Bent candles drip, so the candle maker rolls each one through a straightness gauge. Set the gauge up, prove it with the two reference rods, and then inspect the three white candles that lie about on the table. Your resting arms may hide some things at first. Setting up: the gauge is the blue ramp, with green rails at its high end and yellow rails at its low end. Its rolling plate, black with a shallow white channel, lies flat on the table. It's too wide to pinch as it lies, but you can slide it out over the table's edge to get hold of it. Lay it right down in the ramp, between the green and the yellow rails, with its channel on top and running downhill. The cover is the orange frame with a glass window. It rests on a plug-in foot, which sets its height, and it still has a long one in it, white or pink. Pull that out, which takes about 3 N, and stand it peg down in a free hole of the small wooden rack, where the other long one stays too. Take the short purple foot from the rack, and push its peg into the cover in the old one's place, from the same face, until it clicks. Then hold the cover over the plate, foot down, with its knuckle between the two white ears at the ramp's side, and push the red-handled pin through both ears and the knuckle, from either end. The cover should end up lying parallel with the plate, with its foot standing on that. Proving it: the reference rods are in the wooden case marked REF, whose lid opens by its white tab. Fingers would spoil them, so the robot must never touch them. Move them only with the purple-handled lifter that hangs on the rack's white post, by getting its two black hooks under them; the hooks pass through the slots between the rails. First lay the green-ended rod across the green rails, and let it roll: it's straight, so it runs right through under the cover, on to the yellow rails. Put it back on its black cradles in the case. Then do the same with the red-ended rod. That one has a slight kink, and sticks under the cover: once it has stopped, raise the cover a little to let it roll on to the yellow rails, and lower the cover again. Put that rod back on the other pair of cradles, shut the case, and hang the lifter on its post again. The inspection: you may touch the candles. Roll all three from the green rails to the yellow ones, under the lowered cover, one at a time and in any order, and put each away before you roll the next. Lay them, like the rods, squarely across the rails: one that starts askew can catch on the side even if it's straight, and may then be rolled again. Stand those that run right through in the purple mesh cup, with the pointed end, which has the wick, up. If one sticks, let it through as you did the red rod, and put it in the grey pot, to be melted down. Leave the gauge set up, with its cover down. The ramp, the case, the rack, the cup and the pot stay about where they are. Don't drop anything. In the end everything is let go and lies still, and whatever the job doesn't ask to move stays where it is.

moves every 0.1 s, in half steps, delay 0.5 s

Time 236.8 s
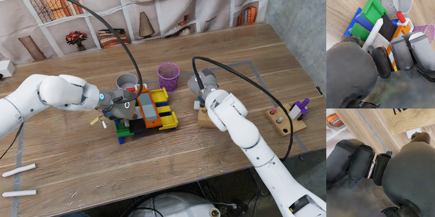C556 R533687389530591528523522405054e591668278 L462692370472587540594516531026e407598278

hold
hold
hold
hold
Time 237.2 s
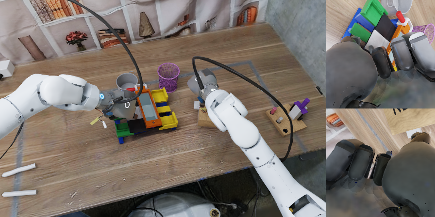C556 R533687389530591528523522405054e591668278 L462692370471587540594516531026e407598278

hold
hold
hold
Le500528494
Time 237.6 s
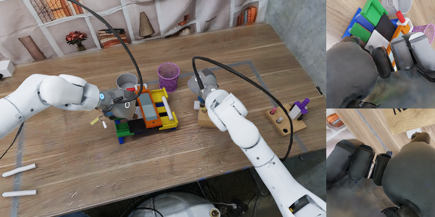C556 R533687389530591528523522405054e591668278 L462691370472587541594516531026e407599278

Le501558488
L502504499e504576485
L504508495e511578484
L505510495e516578488
L507510496e524576490
L507508496e529576494
L507508496e533572495
L509506496e538570496
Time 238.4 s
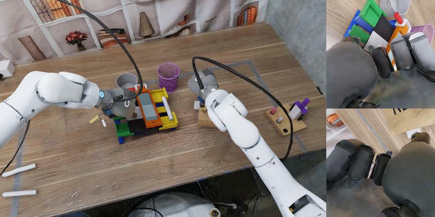C556 R533687389530591528523522405054e591668278 L462690370471586541594518530026e408608277

L509506496e530550498
L511504497
L503504497
hold
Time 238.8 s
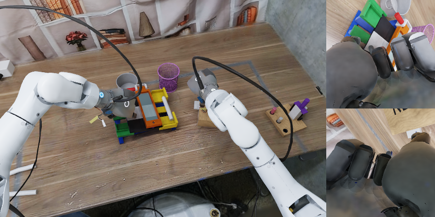C556 R533687389530591528523522405054e591668278 L461690370470586541594518530026e412621276

hold
hold
hold
hold
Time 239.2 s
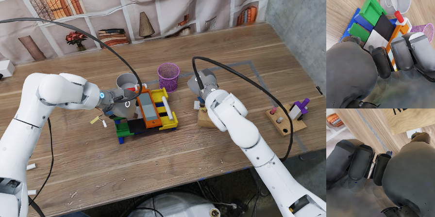C556 R533687389530591528523522405054e591668278 L463691370472587541594516531026e418630275

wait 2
R490502497502484499500 L504478501
R481504493505468497500 L508456502
R488504492507462496495 L508462508
R490504493507462496495 L504482509e482468503
R491504493507464496495 Le475464499
R490504493507464496500 L487500501
R489508495505464495500 L493496502
R489508495505464495500 L499496502
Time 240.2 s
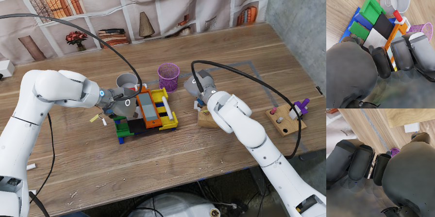C556 R529688388525590535538524411054e596667278 L463687369472587540594517531026e418629276

R490504497507462496495 L501496502e485472500
R488504499507462496495 L499498502e481466501
R489506501507464496500 L489498503
R487504501507464498500 L495496503
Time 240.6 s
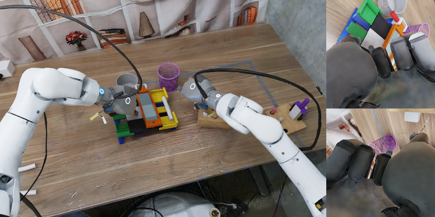C556 R525688386515588545562528426048e607662279 L463686369472587540594516531026e415625276

R486506498505464495496 L501496502
R486504498505464495495 Le491478502
R482502497507462498500 Le489476501
R484504500507462496500 L495496503
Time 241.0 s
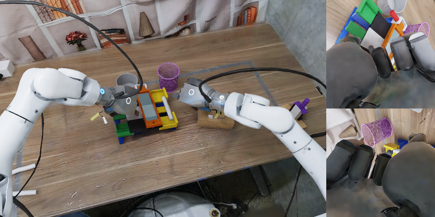C556 R521689384502585552580530448043e615656284 L464686369472587540594516531026e413622276

R484504500505462495500e501462556 L499496502
R482500499507462498500
R483502501507464496495
R480504498505462497495 Le492480500
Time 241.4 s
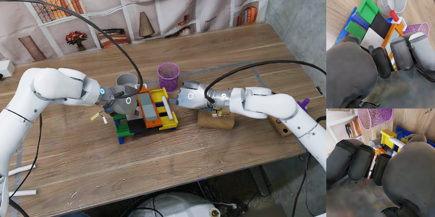C556 R516689382488583555592531474038e618650292 L464686370472587540594516531026e412620276

R478500498507462498500 Le491478502
R479498500507464498500 L493498502
R483506501504476499500 L498496501
R490512507502490499500
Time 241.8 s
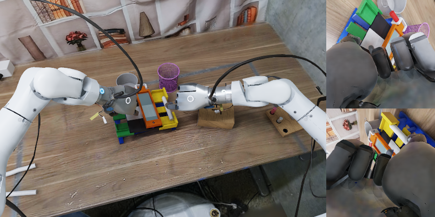C556 R512690380474580554595530503036e617644302 L464686370472587540594516531026e411618276

R494516507501494498500
R495514505500494500500
R495512505502496501500
R495514505502496501500 Le496486501
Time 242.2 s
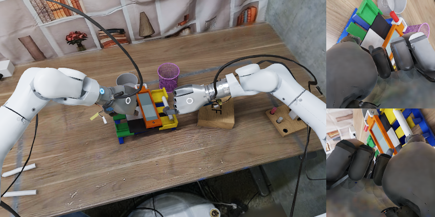C556 R508691378461578548592528529033e613639311 L463686370472587540594516531026e410616276

R495512503500496500500 Le495484503
R497506503
R499502504
R501500504
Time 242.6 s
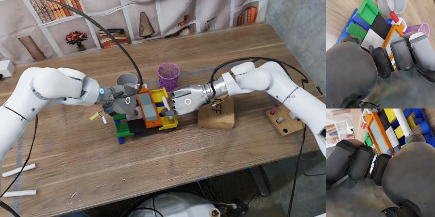C556 R507694379459578547590527534033e610638314 L463686370472587540594516531026e410615276

Re503490505
hold
R503502505
R501502504
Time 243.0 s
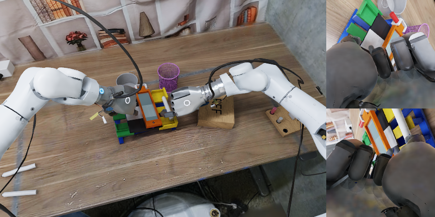C556 R506696379458578546589527536033e609638315 L463686370471587540594516531026e410614276

R501500504
R501500504
hold
hold
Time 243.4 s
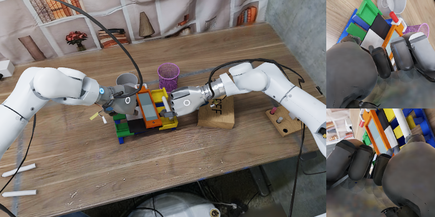C556 R506696379457578546589527536033e609637316 L463686370472587540594516531026e410614276

hold
hold
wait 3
R499514504
R498526506
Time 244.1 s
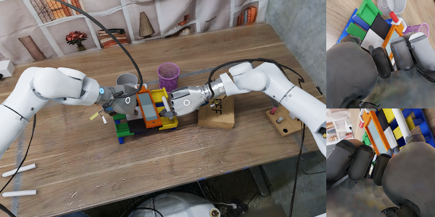C556 R506696380458578546589527536033e609637316 L463686370472587540594516531026e410614276

R499528504
R497522503
R498514501
R498512501
R497514503e495492511
R497516503498500499500e492490512
R500518506
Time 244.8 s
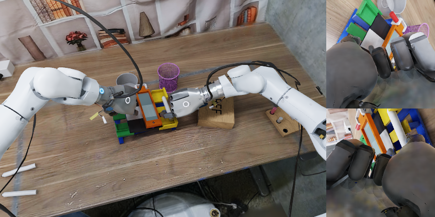C556 R506700381458578546589527536033e607638316 L463686370472587540594516531026e410614276

R499512504
R498504499500498500469
R500500500500498500469
R502500501501500498490
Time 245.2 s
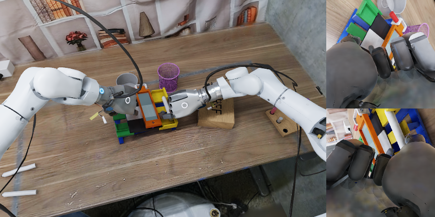C556 R505702381457578546589528536033e606638317 L463686370472587540594516531026e410614276

R500500500501500498490
R501500498500500500490
hold
hold
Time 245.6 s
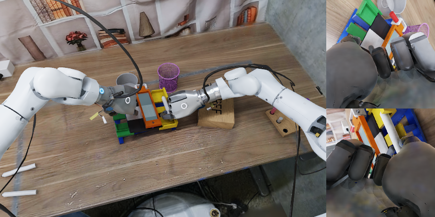C556 R505704382458578546589527536012e605637318 L463686370472587540594516531026e410614276

hold
hold
hold
hold
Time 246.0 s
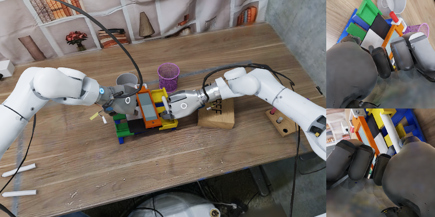C556 R505705382458579546590527536012e605637318 L463686370472587540594516531026e409613276

R500462500 L493468502496488491500
R499424502 L484436504492474483500
R494416513518500497490 L470418512492468483505
R490428520531500492490 L468418510493468481505
R489450511534500491490 L471422508492470483500
R489464509534500491490 L470426510494470484500
R493480502521498493490 L481450509496480491500
R489478501522498496490 L483452508494482490500
R489474511531500494490 L492440508490476483500
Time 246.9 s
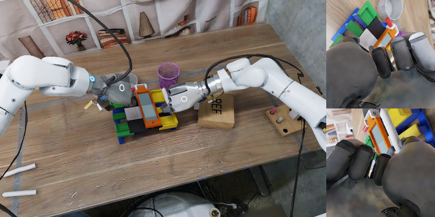C556 R504692384460576552590522537012e609634318 L462674369477592531589507545029e408610275

R487480501521500498490 L487454511494482490500
R486482498521498500490 L492456514491482489500
R484480504532498498490e515496490 L503442513484476483500
R486486498521498500490 L500456515493484490500
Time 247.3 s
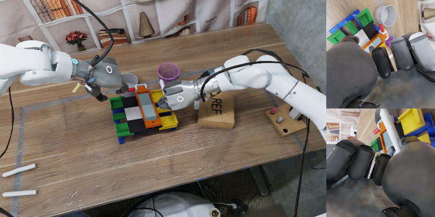C556 R503686386464566566591509540012e612633316 L459661370483596522580501560030e405606273

R484492489520496502490 L506458516493488490505
R482486499531498502490 L515450519484480483505
R473488486534496505490 L523436529481478480500
R469490479533494509490 L529438531479480479500
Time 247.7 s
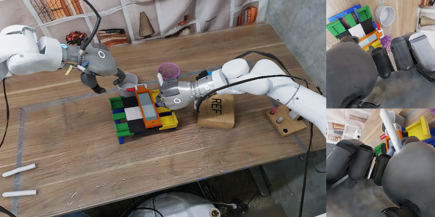C556 R500681388466553578591500540012e615633314 L458650372491599512570498571030e405602273

R481502480515496504490 L519464522489488489500
R481508478514494508490 L523466523489490489500
R476498481527494514490 L532458526480484482500
R485512479514496508490 L525468522487490488500
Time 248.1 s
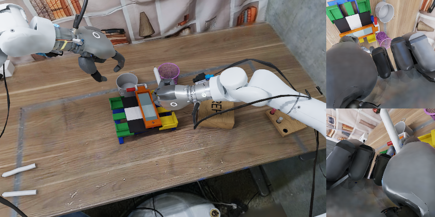C556 R497676389464534587591492541012e617633312 L460640375501600502559498580034e406599277

R482518476512494508490 L521476521487490488500
R472502480527492516490 L526474524481486480500
R483512481514496510490 L530478527477484477500
R497520489 L526488526477482477500
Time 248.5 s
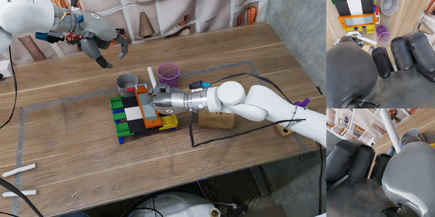C556 R492673386459515590590491543012e618637308 L465631380514599491550501586034e410595283

R502504501 L521506522477482479505
L515520519475484476505
L510538517475484476500
L506550516475482476500
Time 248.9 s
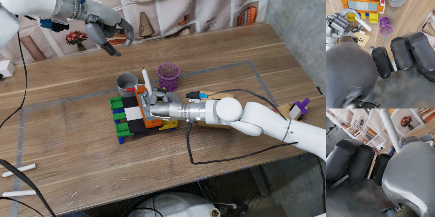C556 R488673382454498589589492545012e618641305 L471625384528594481542506590034e416594289

L503566511475482476500
L500576508476484475500
L496584507476484475500
L494584507475484476500
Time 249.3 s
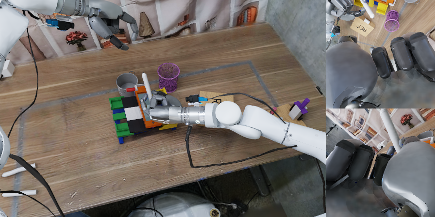C556 R488675381454498589589492545012e618642304 L474624389544585472534514593038e420594293

L497558503483490485500
L499552502485492485500
L501548504486490484500
L499556502485490485500
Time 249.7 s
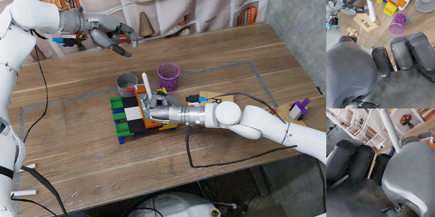C556 R488675382454498589589492545012e618642304 L475636392563569465524525594038e424602295

L500538500490494491500
L511526497495498495500e512508503
L516518494497500495500e487514488
L513524489
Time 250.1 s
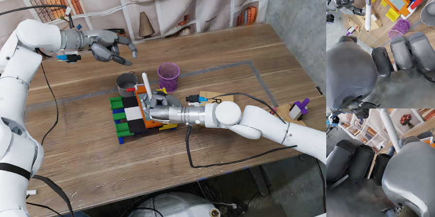C556 R488675382455498589589492545012e618642304 L473648393574556463520533592038e429608297

L510520493496498499500e476516481
L511518491e478516481
L509518490
L510516493499500498500
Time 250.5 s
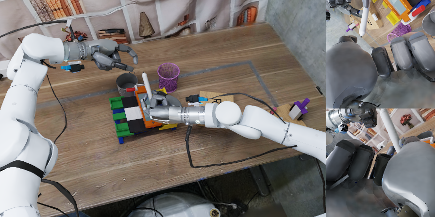C556 R488675382455498589589492545012e618642304 L474654393579549464519537591038e433611298

L510516494
L508512494
L504506495
L501504498
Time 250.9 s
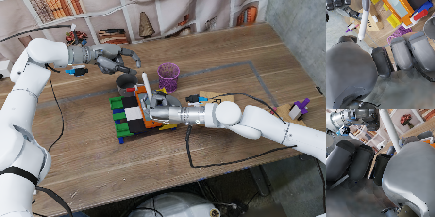C556 R488675382455498589589492545012e618642304 L476657393580548464518538591038e430613296

L501504498
L501504498
L501504498
L501504498
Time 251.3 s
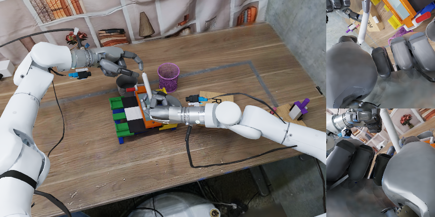C556 R488675382455498589589492545012e618642304 L478659392580547463519538590038e429615295

L502504499
L502504499
L502504499
L503502497
L503502497
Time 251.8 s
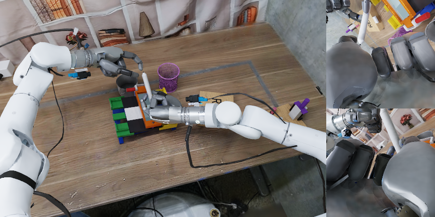C556 R488675382455498589589492545012e618642304 L478659392580547464518538590038e429615294

hold
L498504499
L498504499
hold
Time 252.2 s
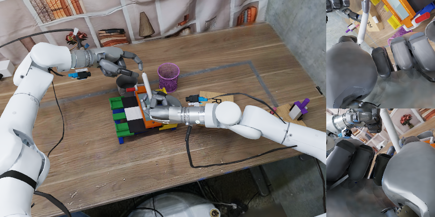C556 R488675382455498589589492545012e618642304 L478659392580547464518538590038e429615295

hold
hold
hold
hold
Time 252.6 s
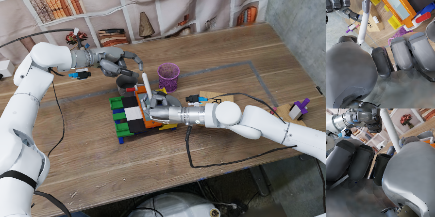C556 R488675382455498589589492545012e618642304 L478659392580547464519538590038e429616295

L510506493
L520512489
L518514486
L508510492
L506508493
L508508494
L510510493
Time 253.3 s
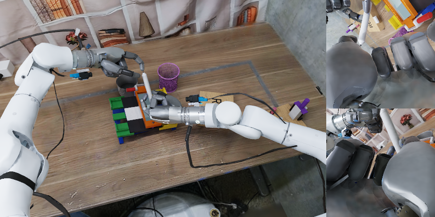C556 R488675382455498589589492545012e618642304 L480659391580547464519538590038e428616294

L510510493500498500500
L510510493
L506508493
L503506497500500500461
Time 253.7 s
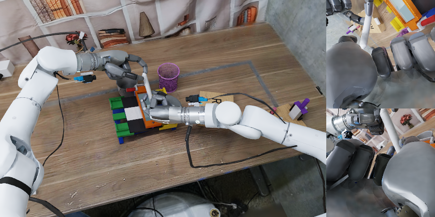C556 R488675382455498589589492545012e618642304 L482661390580547463519538590038e426618291

L500502500500500500461
L498502499500500500489
L498502501500500500489
L498502501500500500489
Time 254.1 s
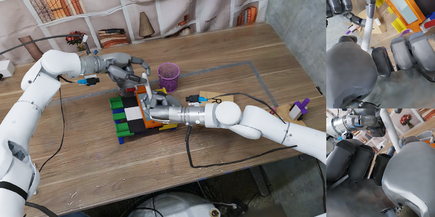C556 R488675382455498589589492545012e618642304 L484662388581547464518538591038e424619289

hold
hold
hold
hold
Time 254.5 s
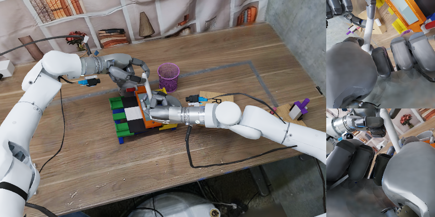C556 R488675382455498589589492545012e618642304 L485663388581547464519538591013e424619289

hold
hold
R500500500500500500527
R500500500500500500527
R500500500500500500518
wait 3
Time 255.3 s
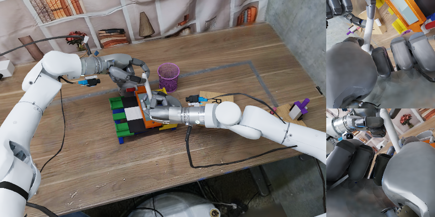C556 R488675382455498589589492545014e618642304 L485663388580547463519538591013e424619290

hold
R513502475
R527502447
R521504456
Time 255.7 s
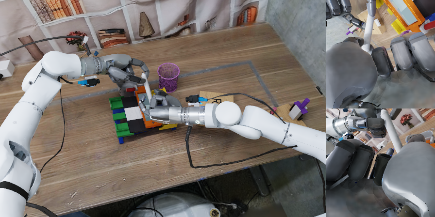C556 R488675382455498589589492545034e618642303 L484663388580547464519538591013e424619290

R532498467493504504500
R549488472487512509500
R537494479493508504500
R533494486491506504500
R538488496486510506500
R540484499488512505500
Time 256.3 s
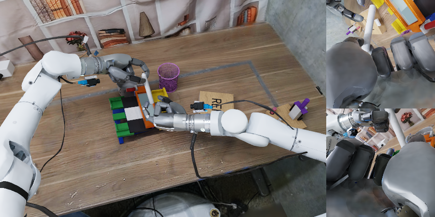C556 R492675375455499589589493545034e623639300 L485663388581547464519538591013e424619290

R522490496495506503500
R518494497495504503500
R521496500493506504500
R521492500495506503500
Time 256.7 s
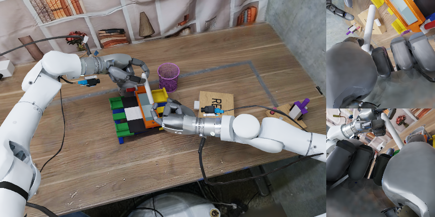C556 R500673371461505592592501539034e630635296 L485663388581547464519538591013e424619290

R517494499495504503500
R515494498495504503500e508500486
R515496500495504503500e507502483
R513498497495504503500
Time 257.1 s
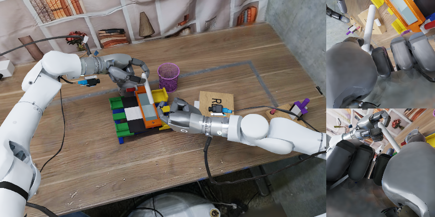C556 R505671371466509594594506533034e633630294 L485663388581547464519538591013e424619290

R513498497496504501500
R507498498
hold
hold
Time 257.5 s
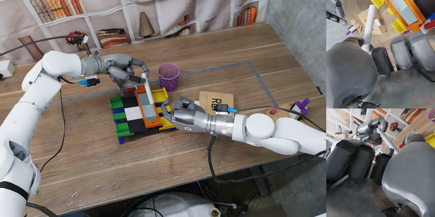C556 R508669371469512594595509530034e635628293 L485663388581547464519538591013e424619290

hold
L516498525509488507490
L530496550515478515490
L542496549518478518490
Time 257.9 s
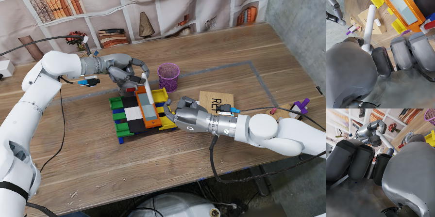C556 R510669371471514595595511528034e636627291 L485663388581547464519538591013e424619289

L544496550518478518490
L544494552518478518490
L543492554518478518490
L547492553518478518490
L552492552518478518490
